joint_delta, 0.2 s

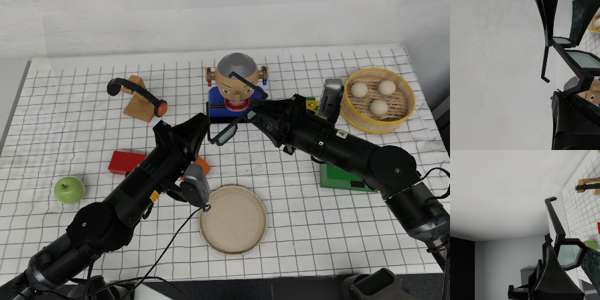R joints 24 67 -64 76 32 14, 292 -51 415, 57 81 -11, -9 -8 -99, 31. L joints -53 60 -58 76 14 8, 268 45 421, 78 -62 -3, -10 -8 -99, 6. Camera 4 3 857, 44 1 -90, -3 -100 -3

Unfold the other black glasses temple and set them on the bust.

R519489514488439527489 L438521463502653503498
